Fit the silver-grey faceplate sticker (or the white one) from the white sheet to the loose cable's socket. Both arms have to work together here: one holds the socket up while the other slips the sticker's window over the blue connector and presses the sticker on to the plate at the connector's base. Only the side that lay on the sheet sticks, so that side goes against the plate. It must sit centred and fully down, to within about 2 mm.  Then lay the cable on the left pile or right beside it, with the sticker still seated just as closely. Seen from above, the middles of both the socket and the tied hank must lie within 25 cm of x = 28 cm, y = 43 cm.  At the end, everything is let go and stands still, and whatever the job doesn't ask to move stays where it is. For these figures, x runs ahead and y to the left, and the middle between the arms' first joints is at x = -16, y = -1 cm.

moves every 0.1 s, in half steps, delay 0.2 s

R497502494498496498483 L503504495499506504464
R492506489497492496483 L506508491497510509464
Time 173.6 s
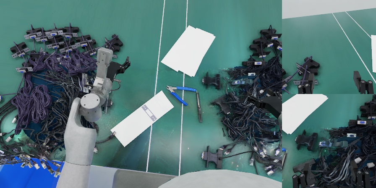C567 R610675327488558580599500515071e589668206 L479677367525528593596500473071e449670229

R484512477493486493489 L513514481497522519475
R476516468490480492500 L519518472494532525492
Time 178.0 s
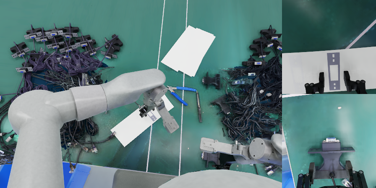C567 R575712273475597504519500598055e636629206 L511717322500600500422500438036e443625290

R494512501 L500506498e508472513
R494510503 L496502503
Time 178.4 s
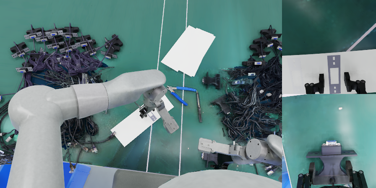C567 R574715273475597504519500598055e635631206 L511719322500600500421500438036e445622292

R494516503 L498506500e507484507
R494508501500502502460 L498506500500500500477e507484507
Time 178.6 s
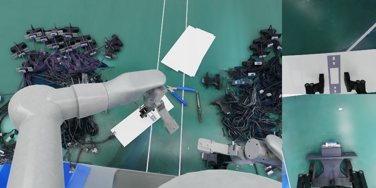C567 R574717273475597504519500598055e634632206 L511719322500600500421500438036e445621292

R496502501500502502460 L498504502502500502477
R498502500500502500460 L500506500502500500482
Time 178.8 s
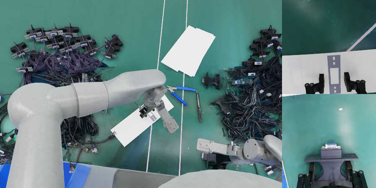C567 R573718273475597505519500598049e634633206 L511719322500600500422500438033e445620293

R498502500500500500461 L502504502502500500491
R498500500500500500461e503494506 L502502502502500500491
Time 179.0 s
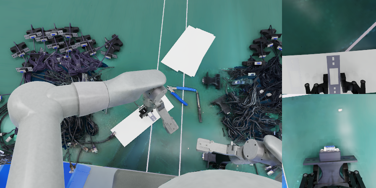C567 R573718273475597505520500598041e634633206 L510719322499600500422499438022e446619293

R498500500500500500461 L502502502502500500491
hold
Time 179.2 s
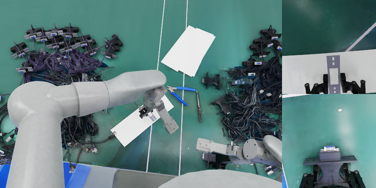C567 R573718273475597505520500598041e634633207 L510719322499600500422499438022e446619293

L502504502
L502504502
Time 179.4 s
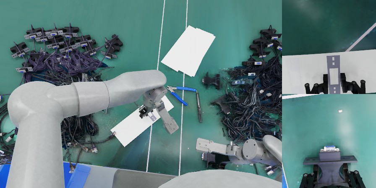C567 R573718273475597505520500598041e634633207 L510719322499600500422499438022e446619293

hold
hold
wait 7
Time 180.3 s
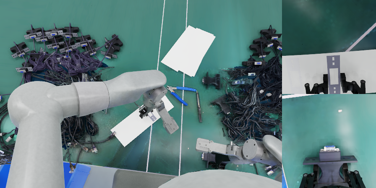C567 R573718273475597505520500598041e634633207 L510719322499600500422499438022e446619293

hold
R500492500 L502492502495502495490
R500482500 L502480500490502490490
R499464504502500502490 L508460497481492485490
R497450507505502503490 L509446496474484482490e482476501
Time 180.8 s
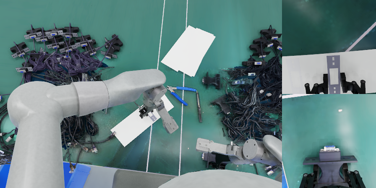C567 R573717273475597505520500598040e634632207 L511718322501600498421500439022e445619293

R490456514513506506490 L519448495474474482490e486476502
R484468523522508510490 L521454494477464486490
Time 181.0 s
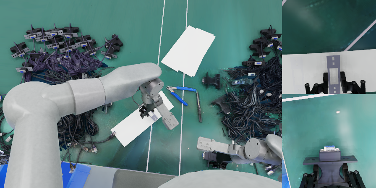C567 R573713274474596506521499598040e635630207 L512714320508599489424499436022e443618293

R478478522525510514490 L528458485478460488490
R476484523527512514490 L529460483478458488490
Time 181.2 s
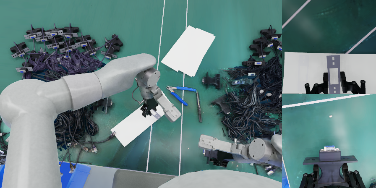C567 R571708278471594516524491597040e636628204 L515708319517597480433497426022e441616293

R475488521527512514490 L531462480476460488490
R473488519527512515490 L531462480476460488490e481496495
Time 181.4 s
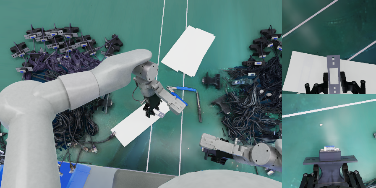C567 R569706281468592524528484595040e636627201 L517705318523595477443494418022e440616292

R471488521527512517490 L531460480478458488490e476496492
R469488522527512517490 L527462483478458488490
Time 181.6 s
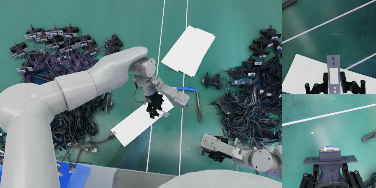C567 R567704285465585539534473590040e635626196 L522700315533590471458486410022e438617291

R472486523527514515490 L529460483477460486490
R472484525527514515490 L531462480478460488490
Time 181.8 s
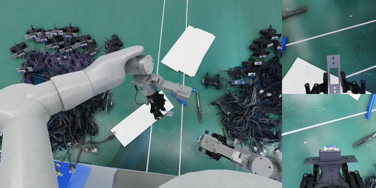C567 R565702287463580547538467587040e634627193 L524697314539587470469482407022e436617291

R470484528527512517490 L531460480476458488490
R472486527529512517490 L531460478475460486490
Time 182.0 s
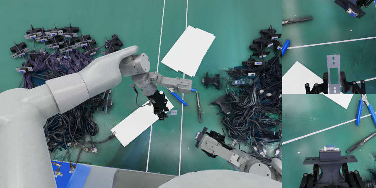C567 R562701290461573557544461581040e632629190 L527693313548583470482475405022e433619289

R474488527527514515490 L531462480477460486490
R472486527527514517490 L531462478478460488490
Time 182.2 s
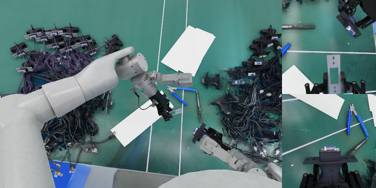C567 R559698294460563566549454574040e629632186 L531689311556578471496467406022e430622286

R473484529527512517490 L531470478478464490490
R476488527525512516490 L533478478482470489490
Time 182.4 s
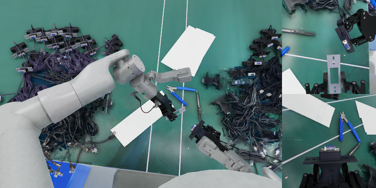C567 R557697297460554574555450566040e626636184 L534685309563573474508460409022e428626283

R483490521520510511490 L533498480488482492490
R486492515514506508490 L533514482493492497490e512514498
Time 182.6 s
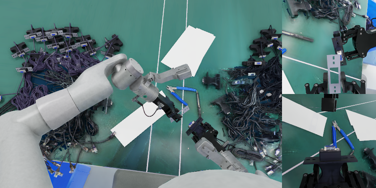C567 R555695300460544581561447559040e622639182 L537682308569569477518453414022e426631280

R493496507507504505490 L528516487e512498510
R496498503 L517514495
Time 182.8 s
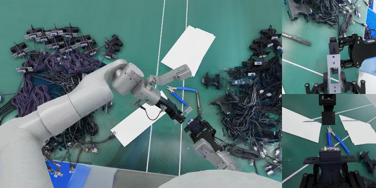C567 R553694302462536585565445553040e618643181 L541683305572566478522449417022e427634278

L508506499
L504500499
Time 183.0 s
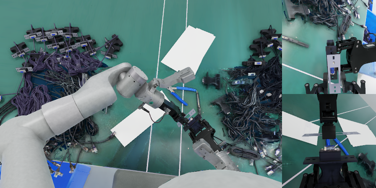C567 R553694302462535586565445552040e618643181 L543684305572566479522449417022e428634279

hold
hold
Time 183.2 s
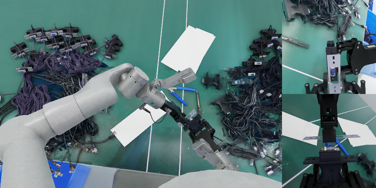C567 R553694302462535586565445552040e617643181 L543684305572566478522449417022e429635279

L504506499
L508512497
L509514494
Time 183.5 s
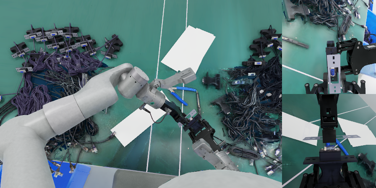C567 R553694302462535586566445551040e617644181 L544684305572566479522449417022e429635279

L509514496
L506510497e503490508
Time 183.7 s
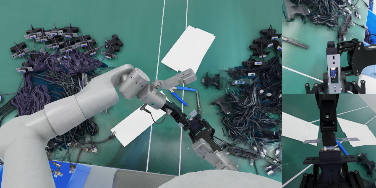C567 R553694302462535586566445551040e617644181 L545686304572566479522449417022e429635279

L506508497e502488510
L506508501
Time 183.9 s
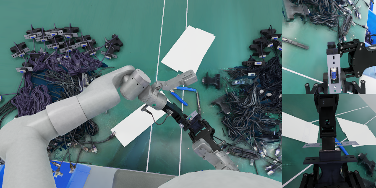C567 R553694302462535586566445551040e617644181 L545687304572566478522449417022e430635279

L504506501
L506504497
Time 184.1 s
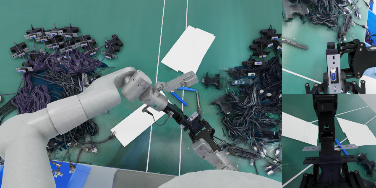C567 R553694302462535586566445551040e617644181 L546688304572566479522449417022e430634280

L508506497
L506506497
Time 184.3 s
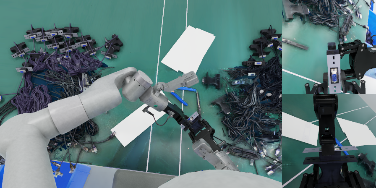C567 R553694302462535586566445551040e617644181 L546688304572566479522449417022e431634280

Le501492506
Le499492506
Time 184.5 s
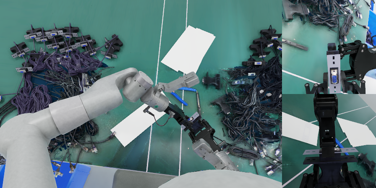C567 R553694302462535586566445551040e617644181 L547689303572566479522449417022e431635280

hold
hold
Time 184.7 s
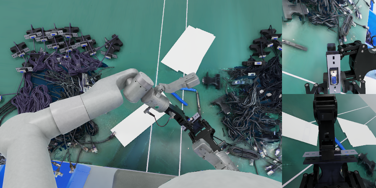C567 R553694302462535586566445551040e617644181 L547689303572566478522449417022e431634281

hold
L502504500
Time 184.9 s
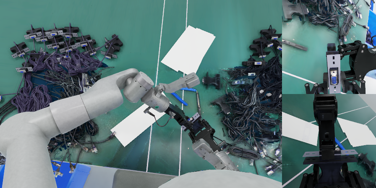C567 R553694302462535586566445551040e617644181 L547689303572566478522449417022e431634281

L508508499
L508508499
L508506497
L508508497
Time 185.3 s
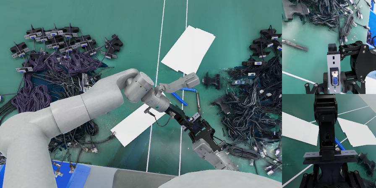C567 R553694302462535586566445551040e617644181 L548690303572566479522449417022e431634281

L508508497
L506506499
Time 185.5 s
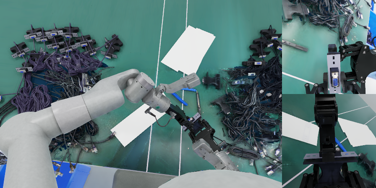C567 R553694302462535586566445551040e617644181 L549690303572566478522449417022e432635281

L504504499
hold
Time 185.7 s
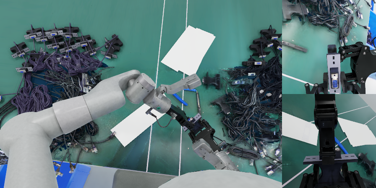C567 R553694302462535586566445551040e617644181 L549691303572566478522449417022e432635281

Le501492506
Le501492506
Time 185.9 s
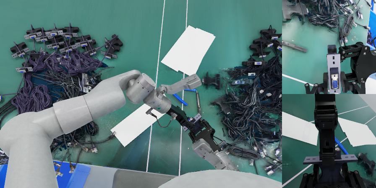C567 R553694302462535586566445551040e617644181 L549691303572566478522449417022e433635281

hold
hold
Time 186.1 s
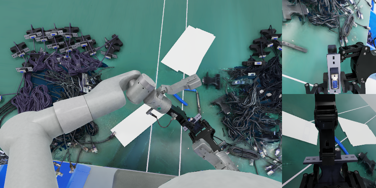C567 R553694302463535586566445551040e617644181 L549691303572566478522449417022e433634281

hold
L500500500498500500519
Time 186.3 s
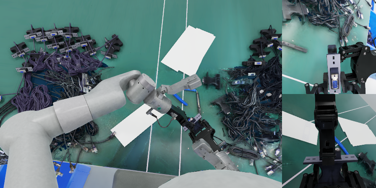C567 R553694302463535586566445551040e617644181 L549691303572566478522449417022e433634282

L500500500498500500519
L500500500500500500515
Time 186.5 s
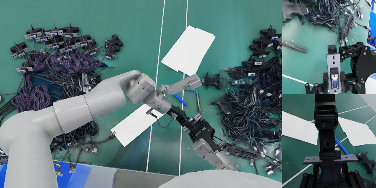C567 R553694302462535586566445551040e617644181 L549691303572566478522448417025e433634282

R502504502
R502504502
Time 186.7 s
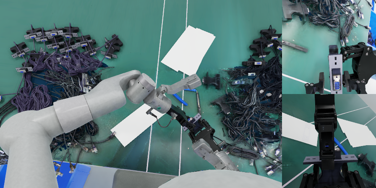C567 R552693302462535586566445551040e617644181 L549692303572566478523449417037e433634282

hold
hold
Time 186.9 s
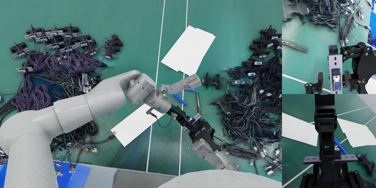C567 R552693303462535586566445551040e617644181 L549691303572566478522449417039e433634282

L492492501
L485486505
L464470513
L449456519502496502500
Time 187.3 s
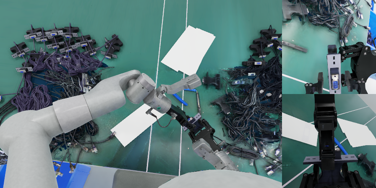C567 R552693303462535586566445551040e617644181 L549691303572566478522449417040e432633282

R500494500496498501490 L425448538511484504531
R500488500494494501490 L409444549518474507531
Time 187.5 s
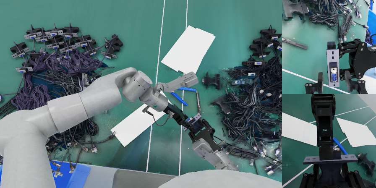C567 R553694303462535586566445551040e617644181 L543686305572566479523449417040e427631280

R501462504490486502490 L394442555524466512521
R501444508484480503490 L389440558529462513506
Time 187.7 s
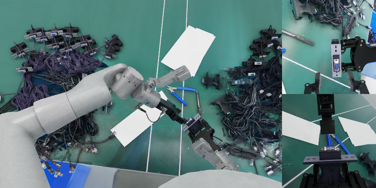C567 R552694302461537584566447553040e618643181 L537682308572568487529453417057e422628278

R500414512479472506490 L385438559529462513500
R500400514475468507490 L385438561529462513500
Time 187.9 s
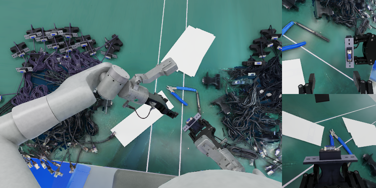C567 R552691302456541580563451560040e621641183 L526676314569572503542462418069e413625272

R503388518474464505490 L387438561529460513500
R504386520472464505490 L387440561529460513500
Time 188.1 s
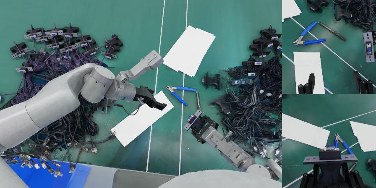C567 R551681302444549567556464574040e628636189 L511668322562574524558476422070e404620264

R507382525475464507490 L384444555527464514500
R507382529477464506490e518494615 L381446552524466512500
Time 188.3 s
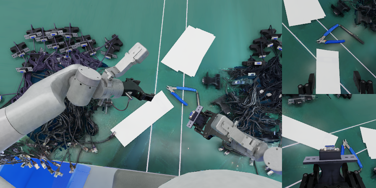C567 R550671302433554551546477586040e632633197 L500662329554574540570486430070e399615258

R497382529479470508490 L372460537516476509500
R483378531484476511490 L366474522509486506500
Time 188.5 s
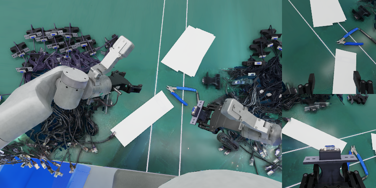C567 R551661302426558534534489593040e634632208 L488657334546572552578495438070e395610252

R458380524492484512490 L358488511503492504500
R438384519499494514490 L353496506
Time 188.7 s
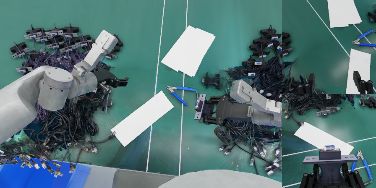C567 R550653304422558525528496596040e634632216 L479654336543571556581498441070e392606246

R414388507505500517490 L348500505
R403394505507504517490e466520569 L348502503497496505500
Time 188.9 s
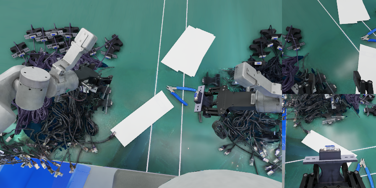C567 R546642306419555520525501597040e633633225 L466653336542571557581499441070e390600237

R394404501509504517490e452524575 L348502501497496505500
R395414502509504515490 L350498502
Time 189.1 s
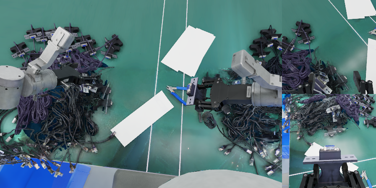C567 R537632307416550522526502597040e629636232 L451653337542571557581499442070e389594229

R383436505506502513490 L350500502496496503500
R373456508506502511490 L350500502
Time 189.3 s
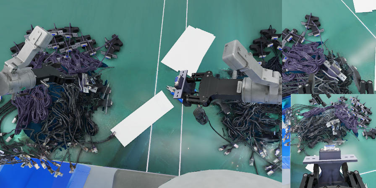C567 R527623308415545525529501596040e624638240 L437652337541572556581500442070e389591225

R366480510506502509490 L356498501e502482502
R360492511504502509490e396528557 L362498500498496502500e502490510
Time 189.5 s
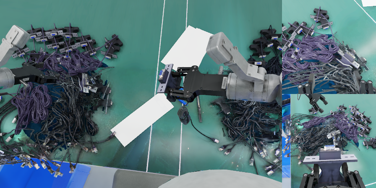C567 R513618310413541528531501595040e613643250 L419652337540573555581499442070e389589223

R358500513502502510490e397520549 L396502500
R362502514503502508490 L433500502
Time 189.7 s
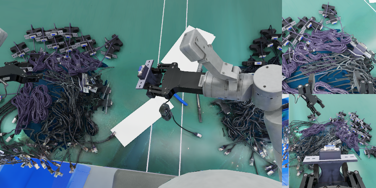C567 R499618312413538531533500594040e602647256 L405652337539573555582500442070e389588223

R362502514503502508490 L470500501
R360502513501502508490 L488500502
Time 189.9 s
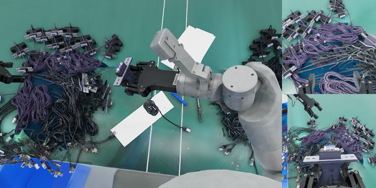C567 R489618313413537532535500594040e594648259 L399652337539574555582500443070e389588224

R360504513501502508490
R360504515501502508490e411482526
